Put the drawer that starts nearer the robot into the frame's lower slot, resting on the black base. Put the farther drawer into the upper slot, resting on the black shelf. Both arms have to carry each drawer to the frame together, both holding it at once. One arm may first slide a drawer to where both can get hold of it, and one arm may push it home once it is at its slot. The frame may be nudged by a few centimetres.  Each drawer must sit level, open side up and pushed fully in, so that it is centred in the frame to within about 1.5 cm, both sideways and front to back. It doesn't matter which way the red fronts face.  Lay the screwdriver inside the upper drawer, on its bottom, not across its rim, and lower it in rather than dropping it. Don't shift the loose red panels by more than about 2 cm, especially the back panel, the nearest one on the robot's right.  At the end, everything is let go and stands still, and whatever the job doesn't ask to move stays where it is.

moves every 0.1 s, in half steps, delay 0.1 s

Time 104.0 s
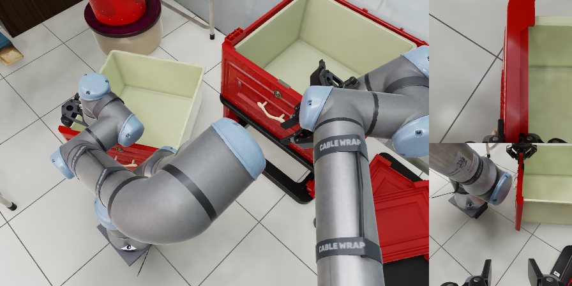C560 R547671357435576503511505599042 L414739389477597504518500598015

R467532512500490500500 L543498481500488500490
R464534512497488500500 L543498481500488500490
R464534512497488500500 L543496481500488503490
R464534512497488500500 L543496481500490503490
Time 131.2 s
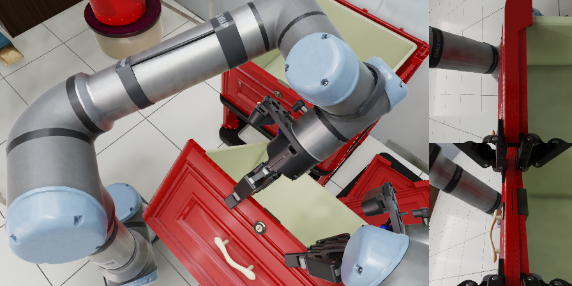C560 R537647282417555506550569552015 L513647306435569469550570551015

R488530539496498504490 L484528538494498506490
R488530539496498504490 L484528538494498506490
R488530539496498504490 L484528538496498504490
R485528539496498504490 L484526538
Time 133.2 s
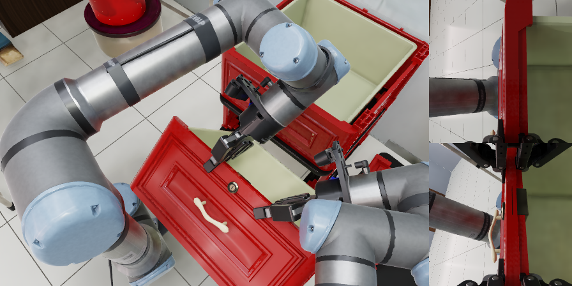C560 R527660306414551502546575547015 L503660330432564464546576547015

R478506532 L477506531
R477506534 L475506532
R477506534 L474506533
R475506532 L475506532499500499490
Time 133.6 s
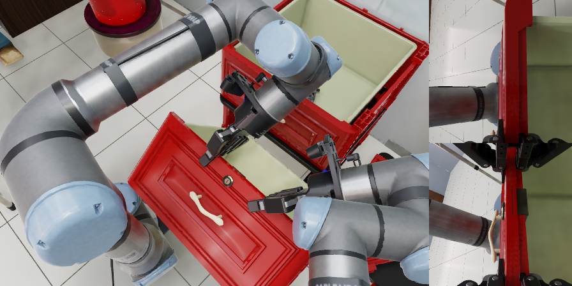C560 R524661310414552503546575547015 L500661334431563464546576546015

R478504529500500500490 L475504529
R480504528 L478504526
R481504524 L480504525
R483504522 L483504522
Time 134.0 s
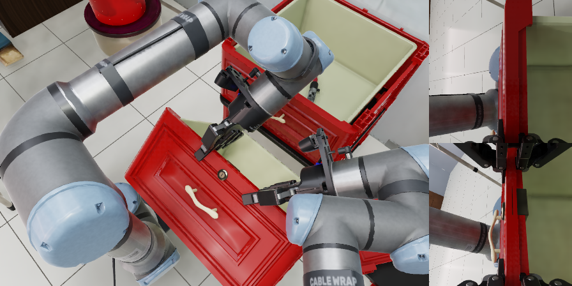C560 R522661313414552502546575547015 L498662337432563464546576546015

R486504520 L483502519
R488502514 L487502515
R488502514 L487502513
R490502513499500499490 L487500513
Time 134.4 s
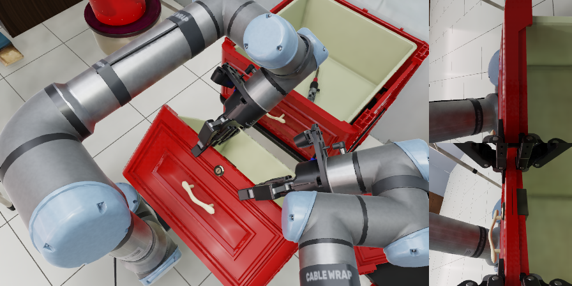C560 R520662316414552502546575547015 L496662340432563464546576546015

R490502513 L487500513
R490500513 L488500511
R491500511 L488500511
R491500511 L490500510
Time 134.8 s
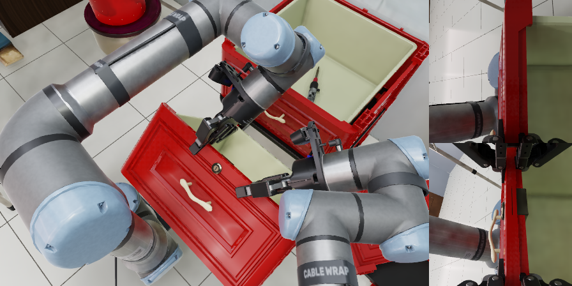C560 R519662317414552502547575546015 L495663341432563464546576546015

R493500510 L490500510
R494500508 L491500508
R494500508 L491500508
R494500508 L493500507
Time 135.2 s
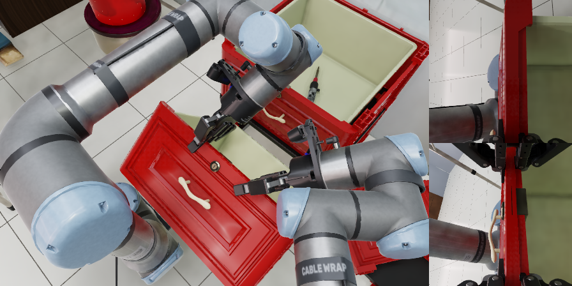C560 R518662318415552502547575546015 L494663342432564464546576546015

R494500508 L493500507
R494500508 L491500506
R494498506 L491500506
R494498506 L491500506
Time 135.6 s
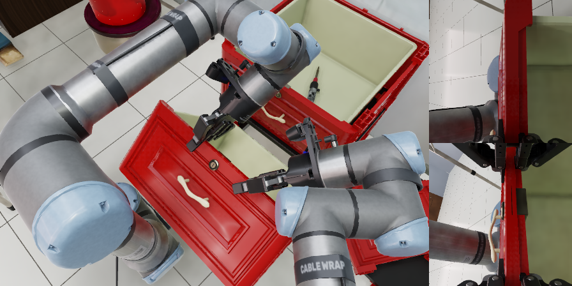C560 R517663319415552502547575546015 L493663343432564464546576546015

R494498506 L491500506
R496498507 L493500507499500499490
R494498508 L493500507
R496498507 L493500507
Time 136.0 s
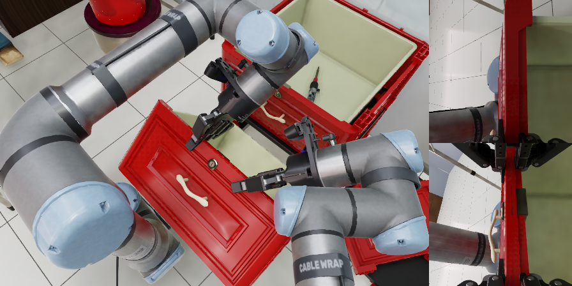C560 R517663320415552502547575546015 L493663344432564464546576546015

R496498504 L494498506
R497498503 L494498503
L496498501
L496498501
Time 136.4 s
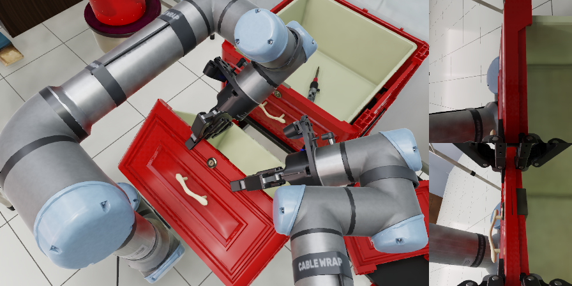C560 R516663320415552502547575546015 L492663345432564463547576545015

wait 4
R498506510501498499490 L496506510503498500490
R497512520 L493512518
R495518530504496499490 L491518525
R495522535504496499490 L490520532504496499490
R495520532504496499490 L490518530
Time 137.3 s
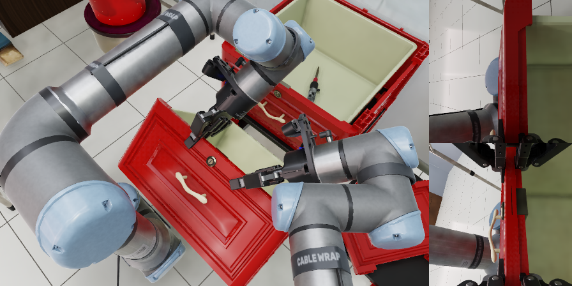C560 R516664322415552501547575547015 L492664346433564463547575546015

R494522534504496499490 L490520530
R495522535504496499490 L490520532504496499490
R494524537504496499490 L490522532
R494526539506496497490 L489524535504496499490
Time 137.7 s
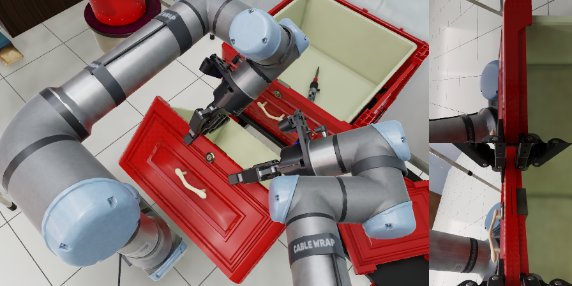C560 R515667326415553501546574548015 L491667350434565463546575548015

R494522534504496499490 L491520531
R497528525507496496490 L494526523506498497490
R500534517509498494490 L495532515507498496490
R501540513510498493490 L498540510509500494490
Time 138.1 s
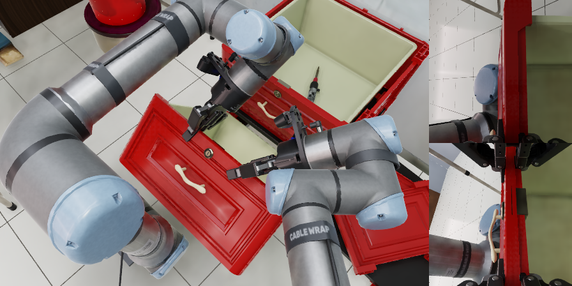C560 R515670330415553500546573550015 L490670354434566463546573550015

R503544509511500492490 L500544506510500493490
R503548506510500490490 L501548504510500490490
R503548506510500490490 L501548504510500490490
R503538503509500492490 L500538503509500492490
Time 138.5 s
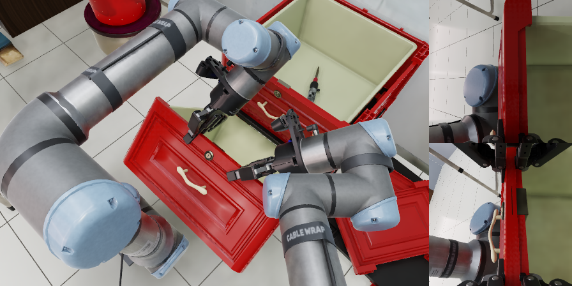C560 R515675332417556502548569553015 L490675355436569466548570552015

R499538499510500490490 L496536499510500490490
R494538494512500489490 L493536493512500489490
R492540491513500487490 L490540490513500487490
R489542488514500486490 L487542487514500486490
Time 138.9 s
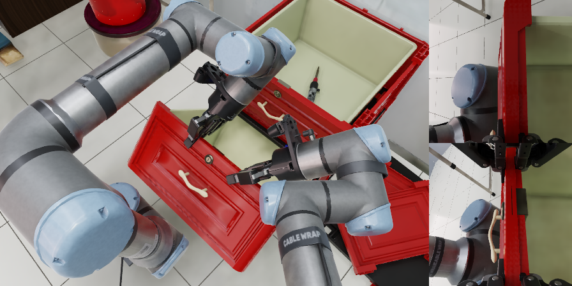C560 R515680332419559504551565556015 L490680355439573469551566555015

R487544487516500485490 L486544486516500485490
R489536488516500488490 L489536488513500487490
R487534487516500488490 L486534486513500487490
R485532484516500488490 L483534483513500487490
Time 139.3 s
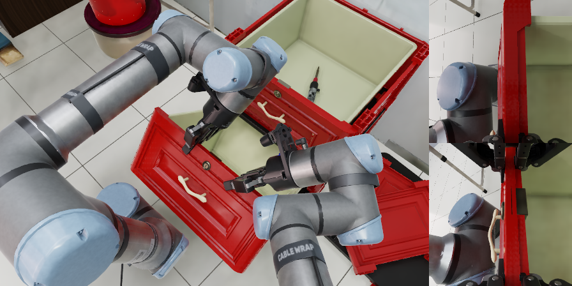C560 R514685330423563508554559560015 L489685353444578473555559559015

R482534481514500486490 L481534480514500486490
R483528483513500487490 L482528481512500489490
R483528483513500487490 L482530481513498487490
R482530481513500487490 L481530480513498487490
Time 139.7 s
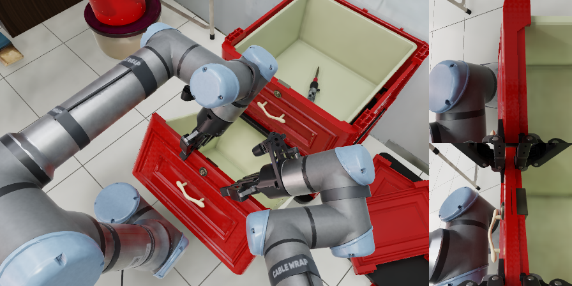C560 R512689328426567511557553563015 L487689351448582478558553562015

R481532480516500488490 L479532478514498486490
R483528483513500490490 L482528481512500489490
R482528481514500489490 L482530481512500489490
R482530481513500487490 L482530481512500489490
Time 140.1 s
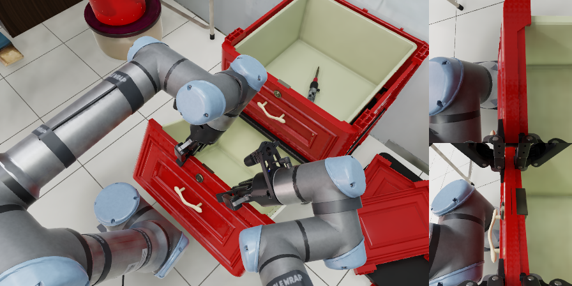C560 R510693326430569515560546565015 L485693349452586482560547565015

R481532480514500486490 L481532480513500487490
R479534478514500486490 L479534478514500486490
R479534478516500488490 L478536477514500486490
R479534478516500488490 L478536477514500486490
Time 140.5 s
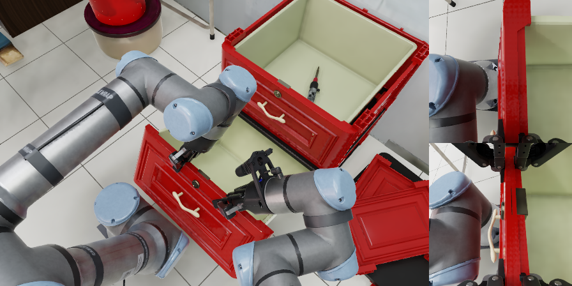C560 R507697324433572519562540568015 L482697347457589487562540567015

R479536478516500488490 L478538477514500486490
R479536478516500488490 L479538478514500486490
R481538480516500485490 L479540478514500486490
R481538480516500485490 L479540478514500486490
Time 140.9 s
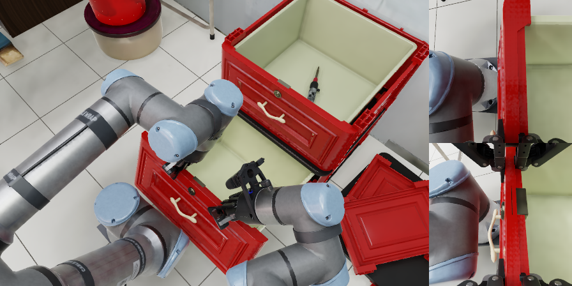C560 R505701321437574523564532570015 L480701344462592492564533569015

R482534481514500486490 L481536480513500487490
R483536483514500489490 L482538481513500487490
R486538486514500489490 L485540484513500487490
R490530490511502492490 L489532488510500490490
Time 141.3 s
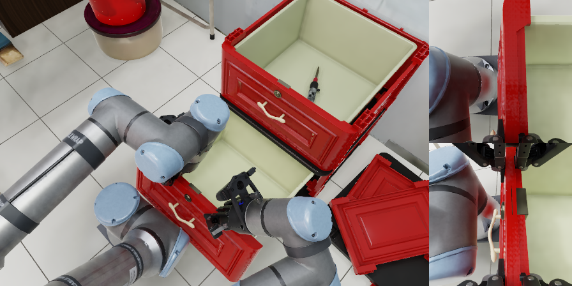C560 R502706318442576527565524572015 L478706342467594497566525571015

R493530493511502492490 L492532491510498490490
R496530496511502492490 L493532493510498490490
R497534497513500490490 L494538497510498490490
R500540500512500489490 L497542500512500489490
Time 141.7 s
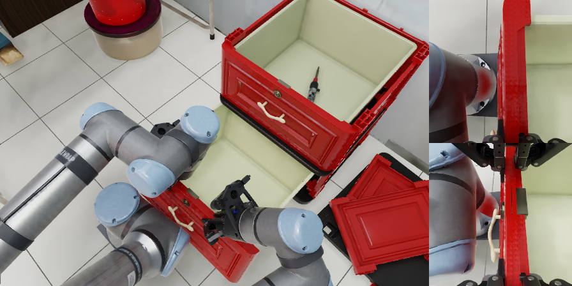C560 R501710317445577531566519573015 L477710340471596501567519572015

R503542503513500487490 L500544503513500490490
R506544509513500487490 L504546507513500490490
R507546510514500489490 L506546509513500490490
R507536510511500492490 L506538509511500492490
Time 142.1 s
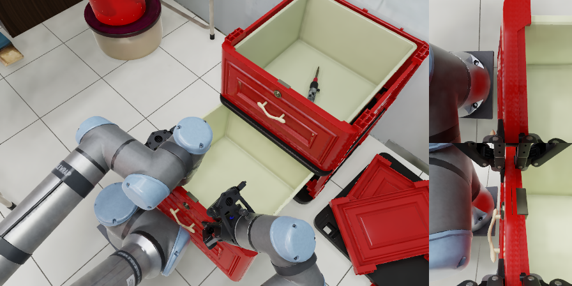C560 R501715317448579534567512573015 L477715341475597506568513573015

R511534512510500493490 L508536511509500492490
R515532516510500493490 L513536513509500492490
R518534519510502493490 L517536517509500492490
R521536522510502493490 L518538519509500492490
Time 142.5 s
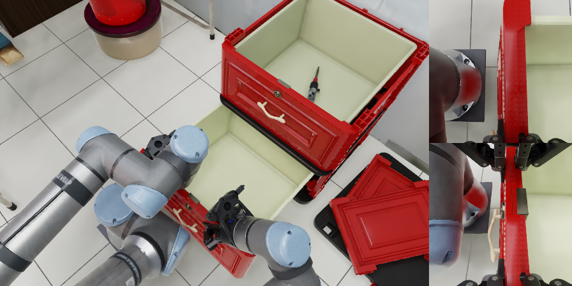C560 R503720318451579537567507574015 L478720342479597510568508573015

R519532520510502493490 L518534519509500492490
R522528523507500493490 L519532520507500493490
R525526526507500493490 L522528523507500493490
R528524529507500493490 L525526526507500493490
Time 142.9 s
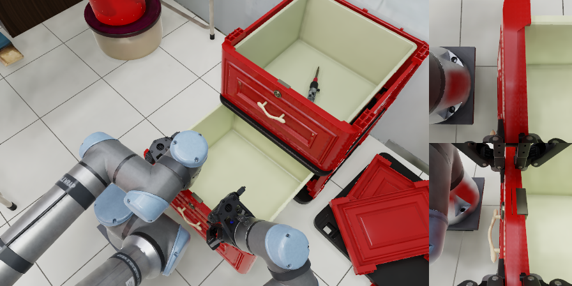C560 R505724321453579540567502574015 L480724344482597513568503573015

R529524530507500493490 L528526529506500494490
R531524532509500494490 L529526530506498494490
R526520527507500496490 L524522524504498496490
R528516529506500497490 L525518526
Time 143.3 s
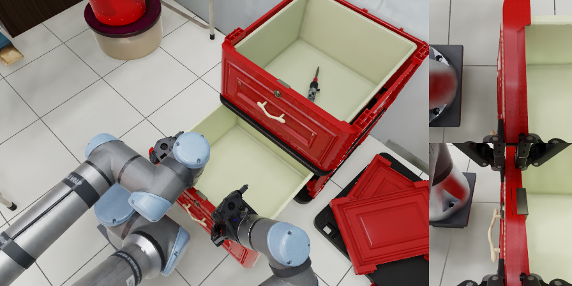C560 R508727324456579542567499574015 L483727348485598516568499573015

R528512532 L526514527503500497490
R529508533503502497490 L528512532
R532506536 L531510534
R533506537503502497490 L532510536503500497490
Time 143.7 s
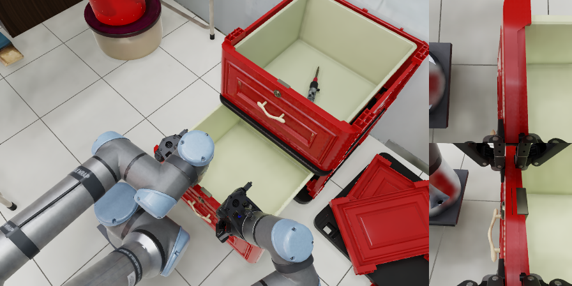C560 R511729327456579543567497574015 L486729351486598517568497573015

R535506539 L532510536
R535504539504500499490 L533508537
R535502539 L533506537
R535500539 L533504537
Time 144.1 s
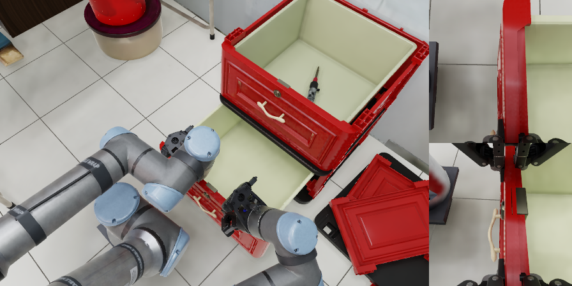C560 R515730332457579543567496574015 L490730355487598518568496573015

R535500539 L533502537
R535498539 L533500537
R536498540 L533500537
R536498540 L533500537
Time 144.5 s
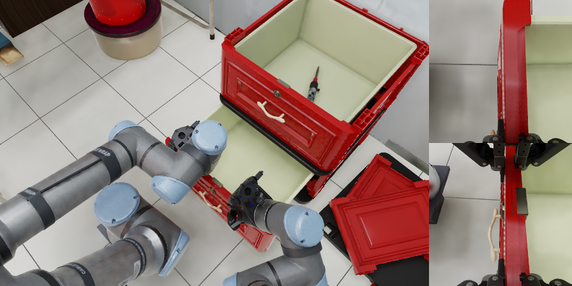C560 R519731336457579544567495574015 L494731359487598518568496573015

R536498540 L535500536
R533498537 L533500535
R533496537 L533500535
R533496537 L533500535
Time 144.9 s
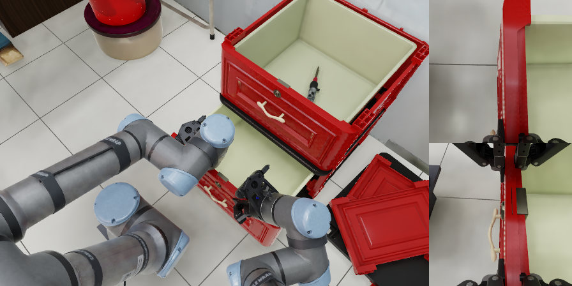C560 R523731340457579544567495574015 L498731364487598518568496573015

R533496537 L532500536
R533496537 L532500536
R532496536 L531500534
R531496534 L529500533
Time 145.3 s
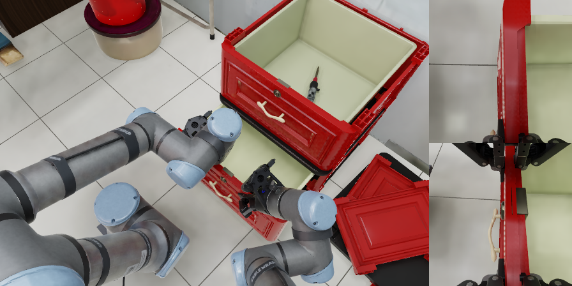C560 R527731344457579544567495574015 L502731368487598518568496573015

R528496532 L528500529
R525496529 L525498526
R524496527 L522498523
R521496524 L521498522
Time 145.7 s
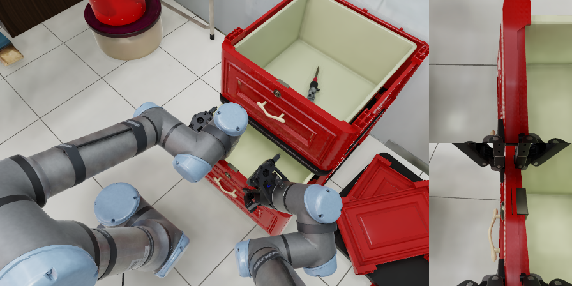C560 R531731348457579544567495574015 L506731371487598518568496573015

R517496520 L515498519
R515496519 L515500516
R514496517 L514500514
R514496517 L514500514
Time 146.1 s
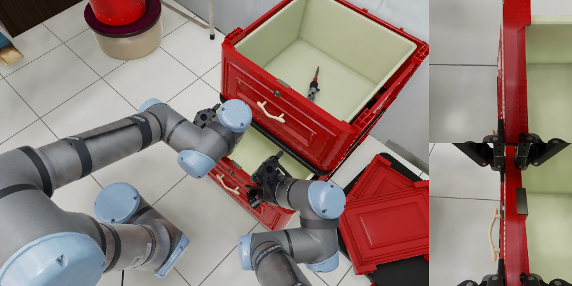C560 R533731350457579544567495574015 L508731373487598518568496573015

R512496516 L513500513
R512496516 L510500513
R511496514 L510500513
R510498513 L508500511
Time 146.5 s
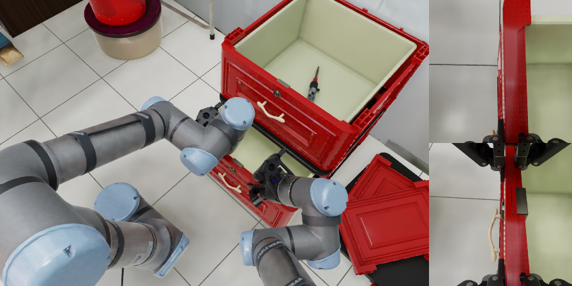C560 R534731351457579544567495574015 L509731375487598518568496573015

R510498513 L508500509
R508498511 L508500509
R508496511 L507500507
R507496510 L507500507
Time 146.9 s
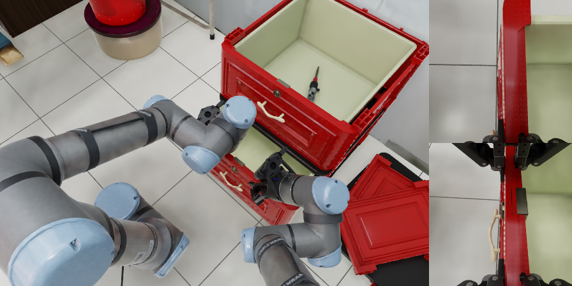C560 R535731352457579544567496574015 L510731376487598518568496573015

R507496510 L507500507
R507496510 L506500509
R506496509 L504498507
R506496509 L504500507
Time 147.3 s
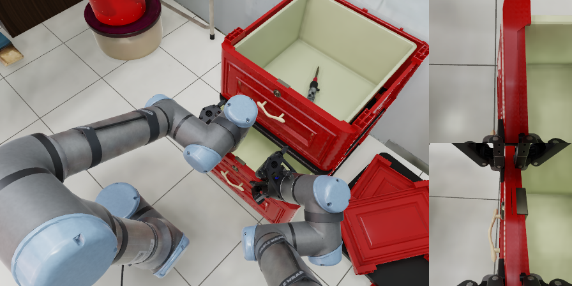C560 R536732353457579544567495574015 L511731377487598518568496573015

R506496509 L506500506
R506498509 L506500506
R506498509 L506500506
R506498509 L506500506
